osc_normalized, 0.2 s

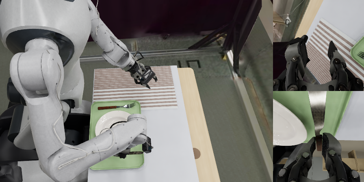R 205 -267 73, -32 4 -95, -4 -100 -3, 13. L 377 33 190, 70 -21 -69, -68 -50 -54, 39. Camera 244 -753 1202, 5 59 -81, 100 -6 1

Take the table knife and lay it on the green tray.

[-0.078, -0.025, -0.094, -0.020, 0.031, 0.056, 1.00, 0.000, 0.000, 0.000, 0.000, 0.000, 0.000, 0.34]
